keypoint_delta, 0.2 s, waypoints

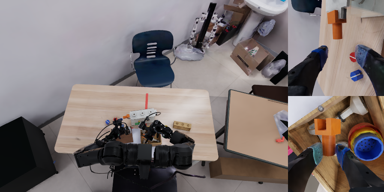R 37 1248 383, -24 97 -7, 45 17 87, 19. L -149 1186 475, 26 49 83, 14 83 -54, 40. Camera 1324, 1 86 50, 100 -1 0

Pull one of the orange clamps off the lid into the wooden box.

R499509497507503510493498486 L502498500502492504507498498
